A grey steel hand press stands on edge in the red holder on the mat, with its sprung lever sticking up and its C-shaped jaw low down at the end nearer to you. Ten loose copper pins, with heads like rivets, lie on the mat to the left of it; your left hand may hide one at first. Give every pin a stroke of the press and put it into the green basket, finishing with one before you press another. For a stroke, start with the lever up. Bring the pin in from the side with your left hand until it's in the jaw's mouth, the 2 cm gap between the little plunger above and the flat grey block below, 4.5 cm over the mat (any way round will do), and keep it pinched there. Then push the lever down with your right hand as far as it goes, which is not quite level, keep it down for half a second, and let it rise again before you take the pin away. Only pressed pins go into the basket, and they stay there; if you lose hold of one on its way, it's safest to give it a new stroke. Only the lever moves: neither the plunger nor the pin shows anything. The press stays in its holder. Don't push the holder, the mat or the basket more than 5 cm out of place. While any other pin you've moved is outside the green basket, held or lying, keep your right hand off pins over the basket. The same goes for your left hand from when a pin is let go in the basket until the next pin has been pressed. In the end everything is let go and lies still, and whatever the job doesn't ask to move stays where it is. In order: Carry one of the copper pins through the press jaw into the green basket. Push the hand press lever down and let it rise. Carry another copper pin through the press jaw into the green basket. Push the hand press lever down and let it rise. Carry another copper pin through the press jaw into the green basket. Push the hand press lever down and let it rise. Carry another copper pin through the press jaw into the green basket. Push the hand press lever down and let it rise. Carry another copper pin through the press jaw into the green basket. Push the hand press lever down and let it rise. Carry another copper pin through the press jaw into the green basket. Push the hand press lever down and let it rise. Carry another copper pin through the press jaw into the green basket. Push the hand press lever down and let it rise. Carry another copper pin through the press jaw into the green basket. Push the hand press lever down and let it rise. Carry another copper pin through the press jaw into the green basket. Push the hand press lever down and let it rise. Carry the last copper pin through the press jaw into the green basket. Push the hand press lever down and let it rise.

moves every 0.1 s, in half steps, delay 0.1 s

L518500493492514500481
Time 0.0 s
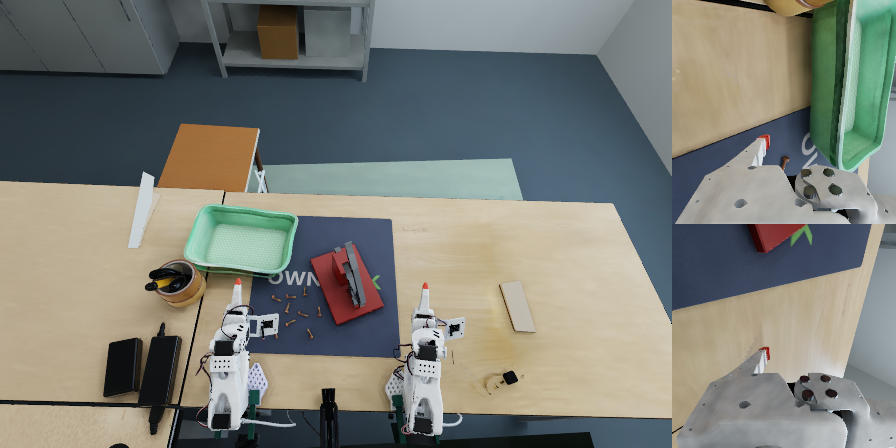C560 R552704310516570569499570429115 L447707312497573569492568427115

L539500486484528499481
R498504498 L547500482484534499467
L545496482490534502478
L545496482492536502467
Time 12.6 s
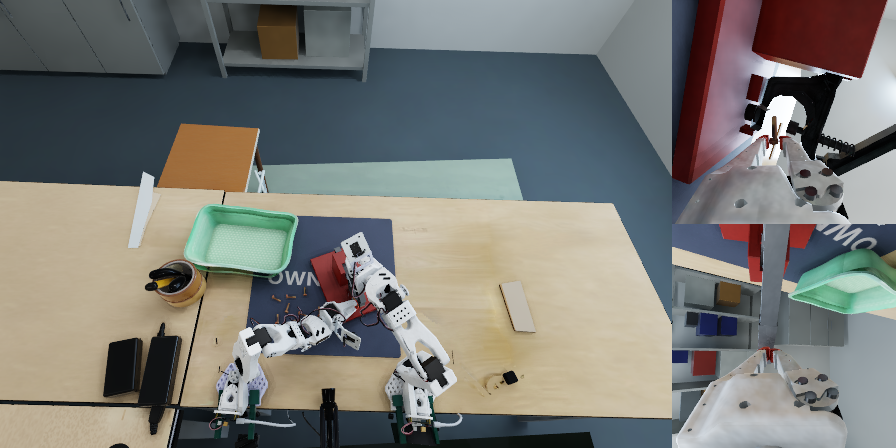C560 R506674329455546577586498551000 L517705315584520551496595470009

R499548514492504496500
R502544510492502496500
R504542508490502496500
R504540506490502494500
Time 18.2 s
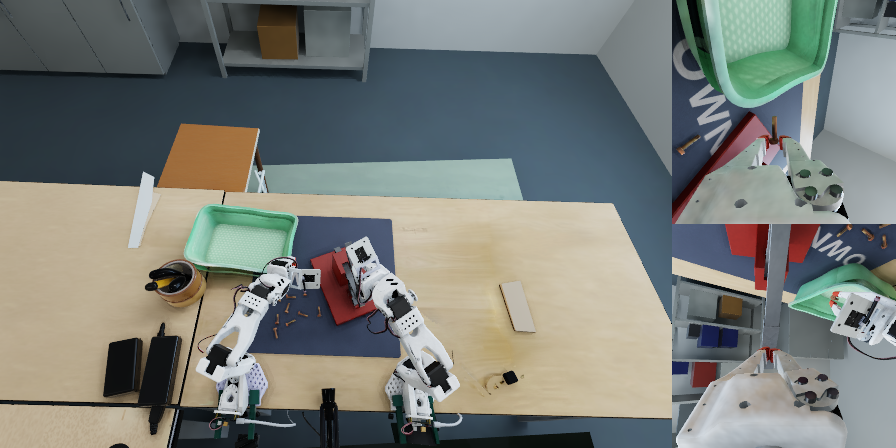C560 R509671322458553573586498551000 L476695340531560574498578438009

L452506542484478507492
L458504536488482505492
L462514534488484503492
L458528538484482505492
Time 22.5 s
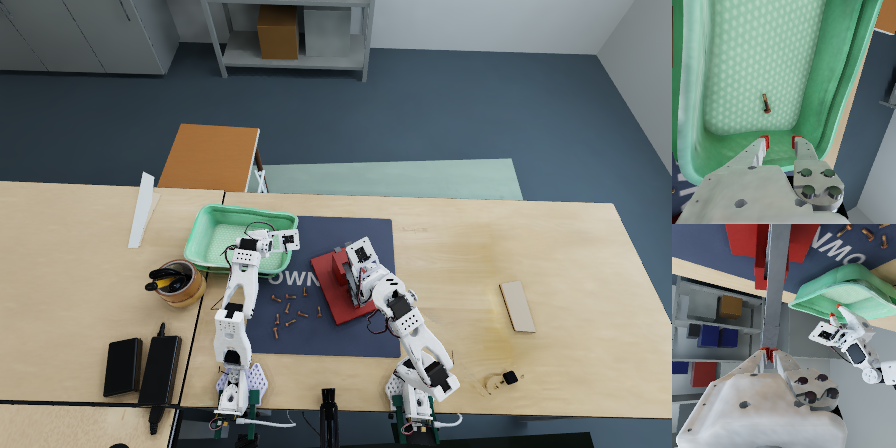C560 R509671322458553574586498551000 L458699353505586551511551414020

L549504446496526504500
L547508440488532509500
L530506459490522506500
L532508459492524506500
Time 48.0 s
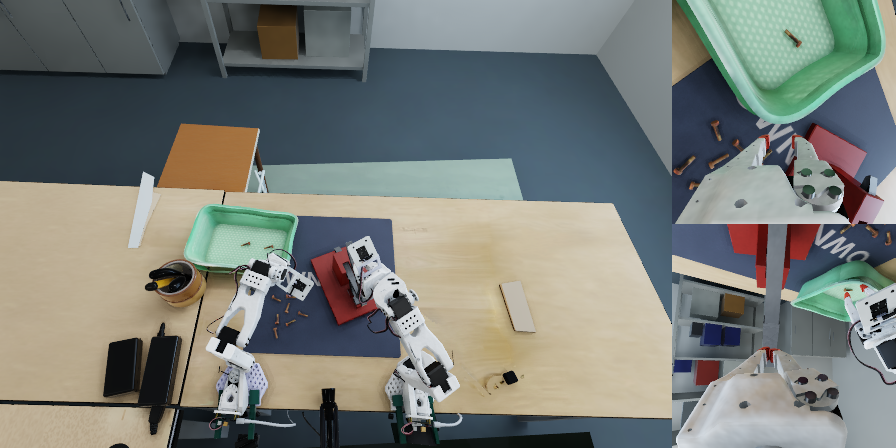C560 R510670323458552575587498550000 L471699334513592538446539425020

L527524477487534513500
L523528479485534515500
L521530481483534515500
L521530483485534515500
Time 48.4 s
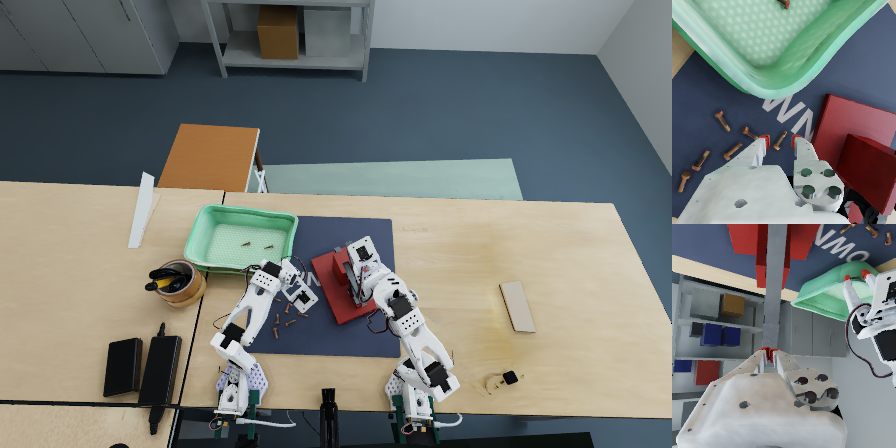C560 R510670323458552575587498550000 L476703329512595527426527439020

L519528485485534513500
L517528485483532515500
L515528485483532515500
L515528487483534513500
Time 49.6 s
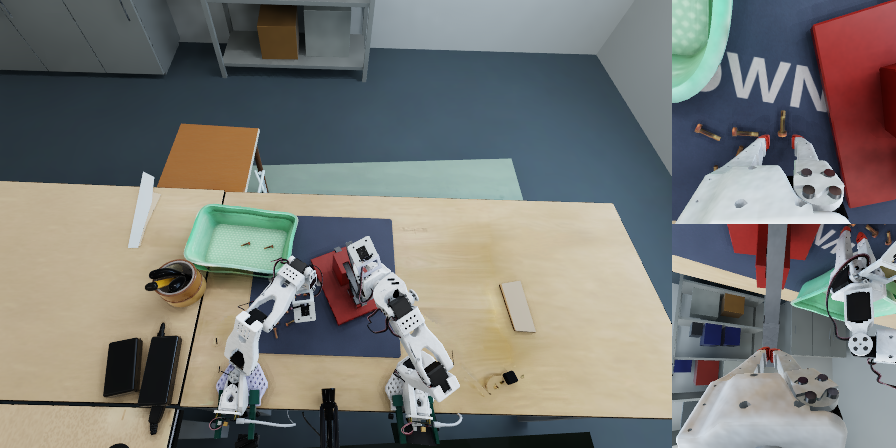C560 R510670323458552575587498550000 L484715324500600501401500487020

L500520496
L500522496
L498524494
L498518494
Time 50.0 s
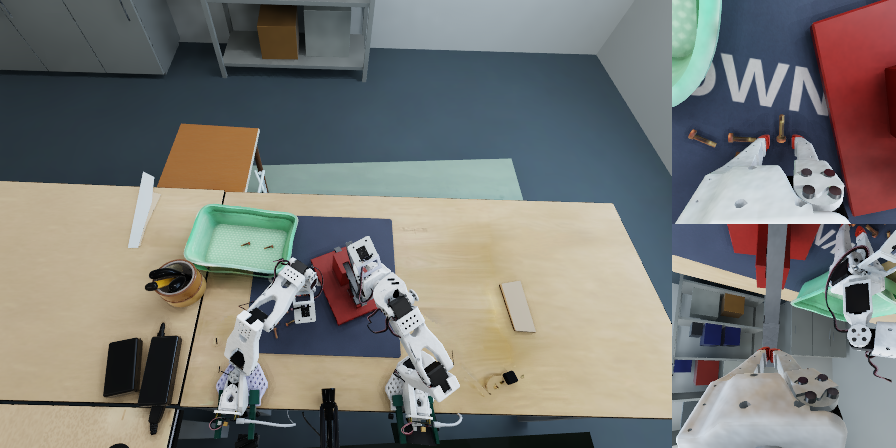C560 R510670323458552575587498550000 L484718324500600501401500488020

L500512496
L500510496
L500510496
L500510496
L500508496
L500508496
L500508496
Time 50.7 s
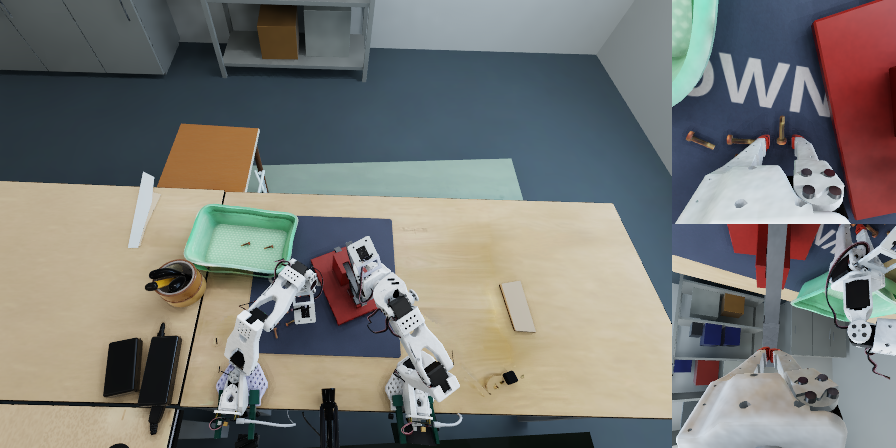C560 R510670323458552575587498550000 L484718324499600501401500488020

L500508496
L498506498498500502480
L498504498498500502481
L494504498496500502490
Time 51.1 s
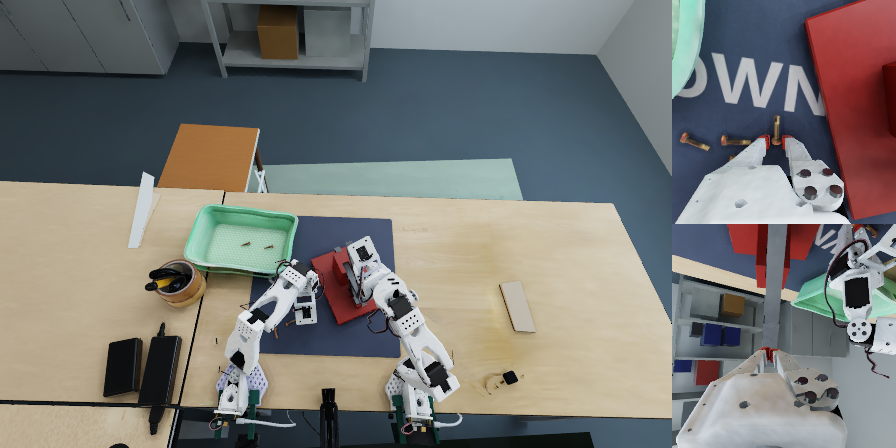C560 R510670323458552575587498550000 L485719324500600502401500489009

L496504498498500502494
L496502498498500502494
L498502498498500502494
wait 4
L502484498506494496494
L506466498512488491494
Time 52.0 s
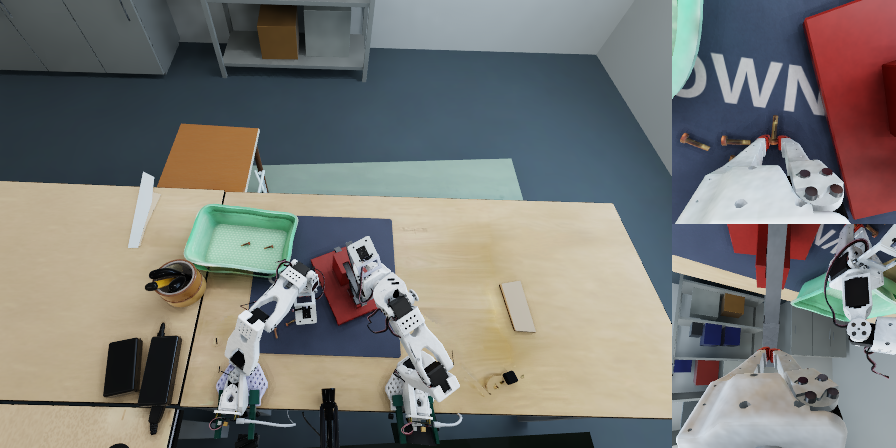C560 R510670323458552575587498550000 L485719323500600501400500490008

L525448487523490481494
L549430482533494470494
L563434479538498460494
L563452475532498457494
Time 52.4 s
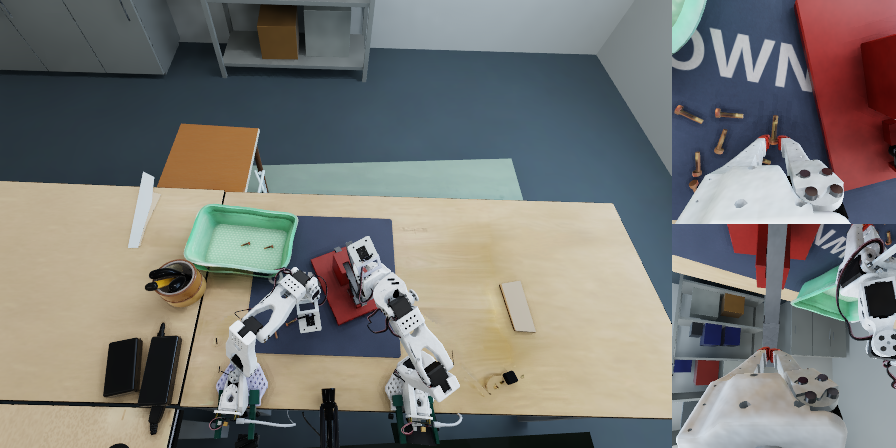C560 R510670323458552575587498550000 L489713319508599510401509486008

L555462477528494457494
L547464484526490453494
L541466488522488453494
L539466490518488453494
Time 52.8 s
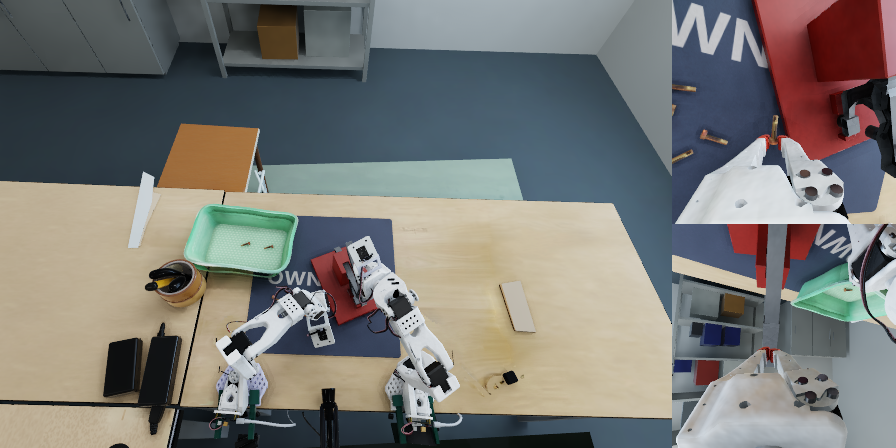C560 R510670323458552575587498550000 L498710314530592525407535484008

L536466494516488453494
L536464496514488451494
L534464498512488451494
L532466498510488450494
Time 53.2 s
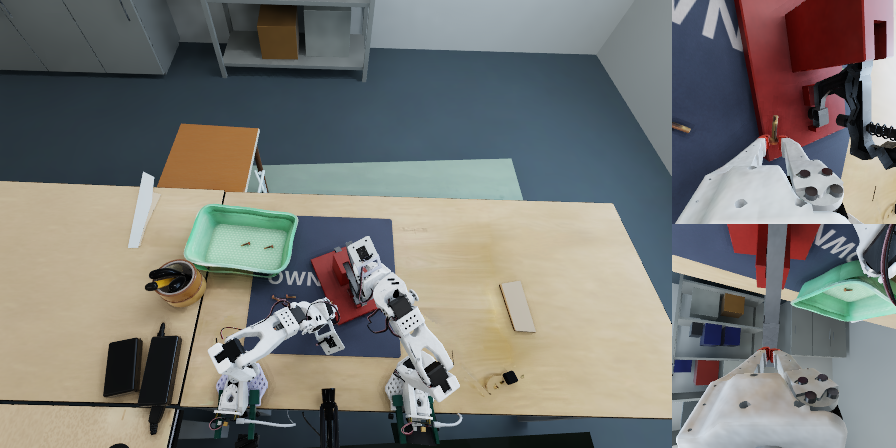C560 R510670323458552575587498550000 L504709312550580535421558480004

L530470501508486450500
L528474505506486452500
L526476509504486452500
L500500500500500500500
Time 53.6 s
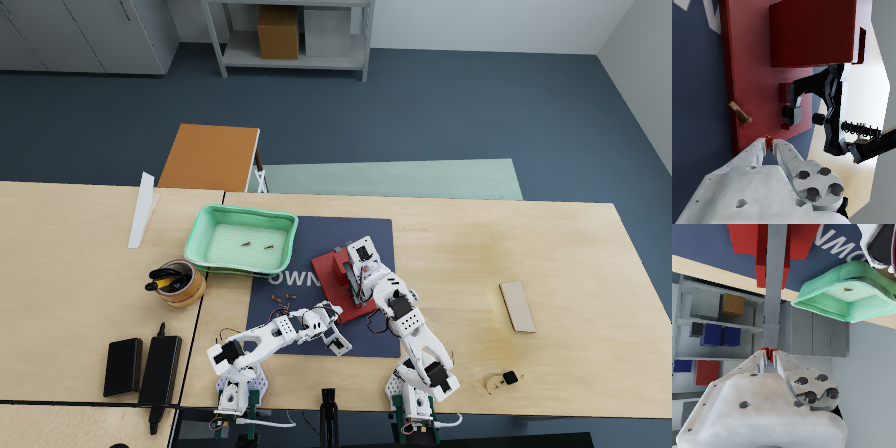C560 R510670323458552575587498550000 L509707312567561543443579475000

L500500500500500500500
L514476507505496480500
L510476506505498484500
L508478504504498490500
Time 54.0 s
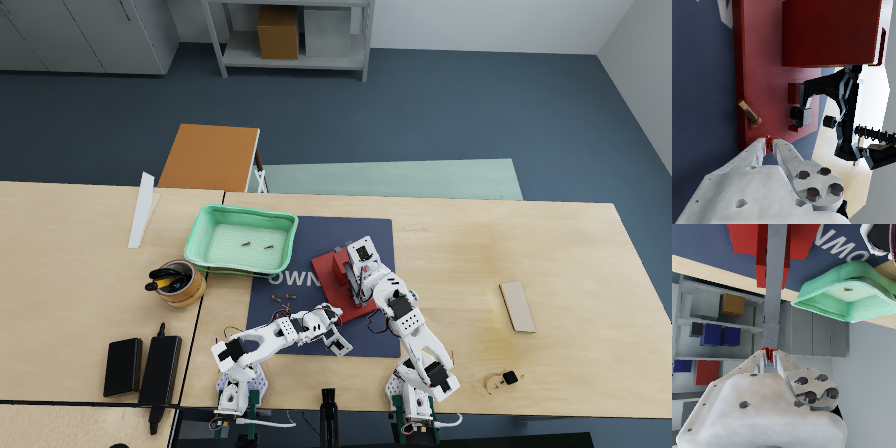C560 R510670323458552575587498550000 L509710312565563542443577473000

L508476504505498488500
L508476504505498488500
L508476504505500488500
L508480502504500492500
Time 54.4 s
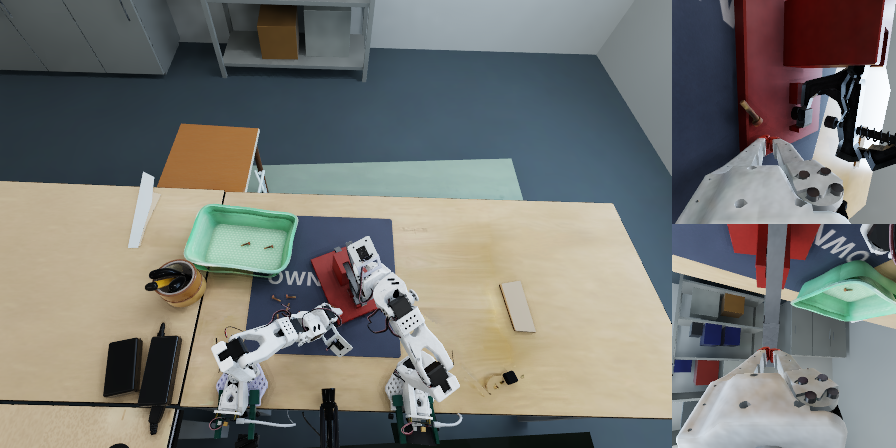C560 R510670323458552575587498550000 L509711312565563542443577473000

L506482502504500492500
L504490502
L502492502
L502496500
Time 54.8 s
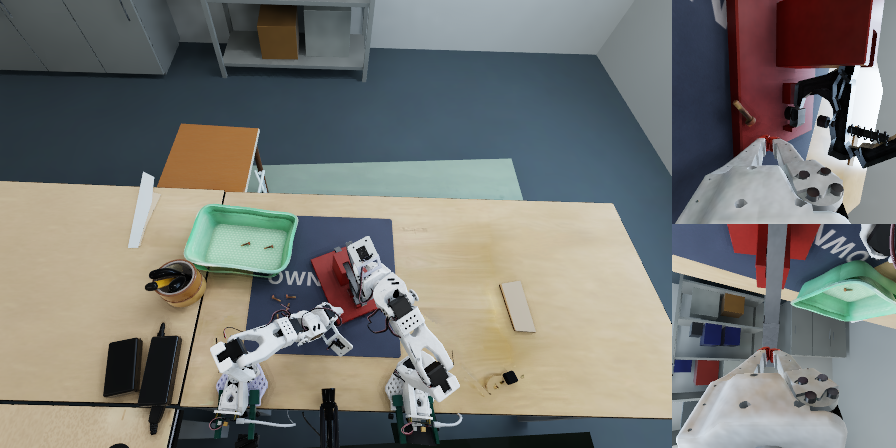C560 R510670323458552575587498550000 L509709312567561543445579474000

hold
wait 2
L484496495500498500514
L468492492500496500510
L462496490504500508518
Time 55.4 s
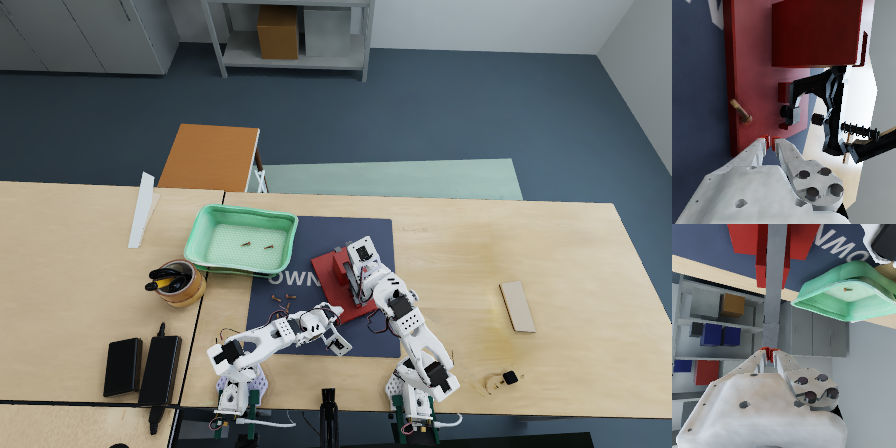C560 R510670323458552575587498550000 L508707311568559544447581475006

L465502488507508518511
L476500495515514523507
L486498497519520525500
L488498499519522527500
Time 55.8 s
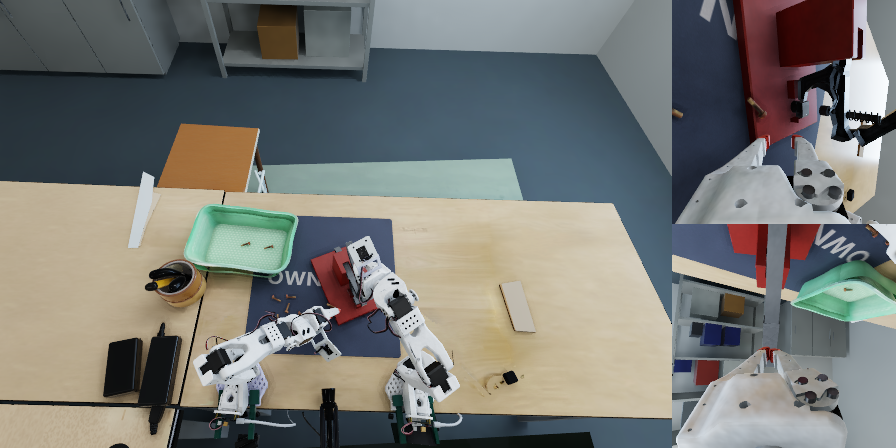C560 R510670323458552575587498550000 L503707309565563542437576484020

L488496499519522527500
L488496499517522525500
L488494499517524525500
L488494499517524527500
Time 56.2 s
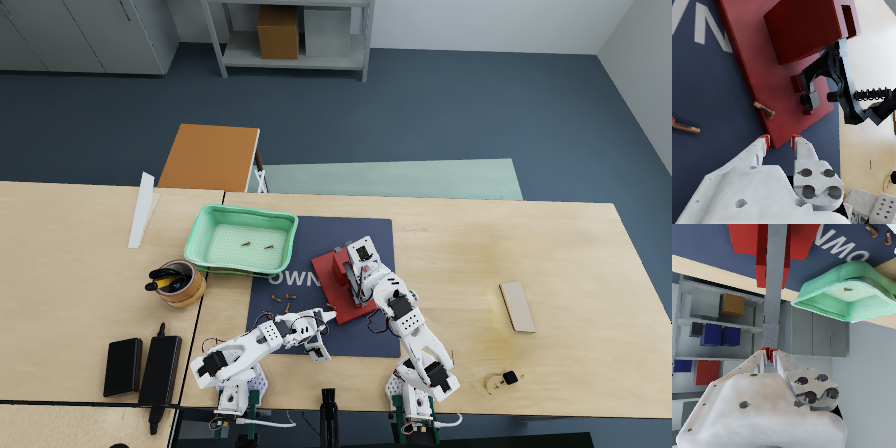C560 R510670323458552575587498550000 L501707308559571540422562504020

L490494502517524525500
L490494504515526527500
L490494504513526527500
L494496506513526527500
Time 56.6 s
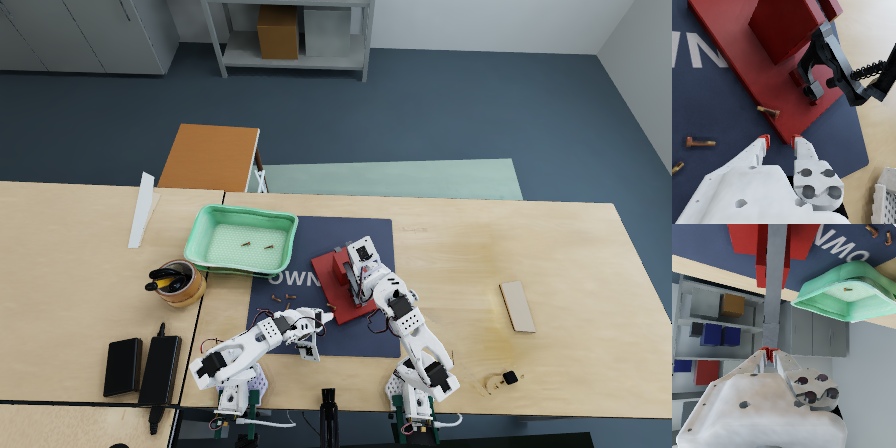C560 R510670323458552575587498550000 L499705307553576537415546526020

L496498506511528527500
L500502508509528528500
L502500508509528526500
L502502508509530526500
